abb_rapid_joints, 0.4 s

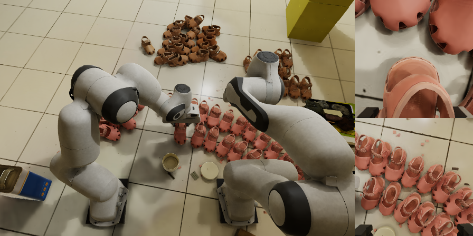R joints 1 -39 -1 -159 -1 120 44, 323 -312 322, -1 -1 -100, 3 -100 1, 78. L joints -28 25 -15 -134 2 151 0, 343 -42 71, -14 0 -99, 2 -100 -1, 61. Camera -182 -6 1109, 48 -1 -88, 0 -100 1
T_ROB_R: MoveAbsJ [0.5,-39.3,-0.6,-159.4,-1.1,119.7,44.0], vmax, fine, tool0;
T_ROB_R: g_MoveTo 78.0;
T_ROB_L: MoveAbsJ [-28.1,24.6,-15.4,-133.7,2.2,151.4,-0.5], vmax, fine, tool0;
T_ROB_L: g_MoveTo 61.3;

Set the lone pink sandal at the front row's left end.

T_ROB_L: MoveAbsJ [-29.1,28.5,-14.5,-131.2,2.8,153.1,-1.5], vmax, fine, tool0;
T_ROB_L: g_MoveTo 57.1;
